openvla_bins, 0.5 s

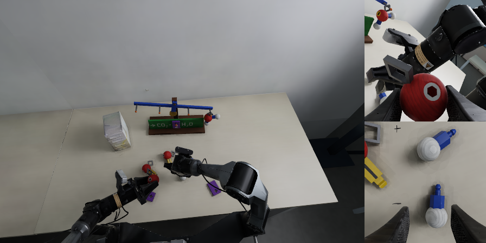R 0 241 949, 4 35 94, 97 21 -12, 44. L -119 238 773, 83 -35 43, 51 19 -84, 45. Camera 983, -3 -56 -83

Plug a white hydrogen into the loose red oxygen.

127 137 120 113 132 137 112 128 128 128 128 128 128 0
